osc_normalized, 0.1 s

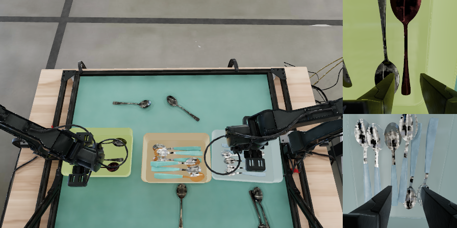R -15 -273 103, 1 0 -100, 100 -5 1, 29. L -56 314 66, 0 -1 -100, -100 0 0, 26. Camera -290 -16 1016, 42 2 -91, 0 -100 -2

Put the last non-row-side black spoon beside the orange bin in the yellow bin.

[0.000, 0.000, 0.000, 0.000, 0.000, 0.000, 0.23, -0.024, -0.047, 0.029, -0.006, 0.008, -0.061, 0.32]
